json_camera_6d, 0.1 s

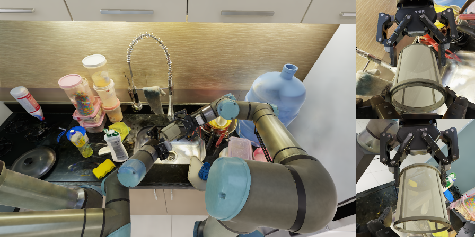R -24 62 825, -87 45 21, -47 -88 -7, 87. L -66 87 796, 27 -27 92, 43 89 14, 78. Camera 928, 1 -68 -74
{"right": {"position": [-0.024, 0.062, 0.825], "rotation": [-0.148, 0.159, -0.976, -0.473, -0.878, -0.072], "gripper": 0.087}, "left": {"position": [-0.066, 0.087, 0.796], "rotation": [0.861, -0.362, -0.357, 0.431, 0.892, 0.137], "gripper": 0.078}}

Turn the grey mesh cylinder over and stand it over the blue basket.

{"right": {"position": [-0.030, 0.066, 0.825], "rotation": [-0.147, 0.156, -0.977, -0.474, -0.878, -0.069], "gripper": 0.084}, "left": {"position": [-0.066, 0.087, 0.796], "rotation": [0.862, -0.362, -0.355, 0.431, 0.892, 0.136], "gripper": 0.038}}
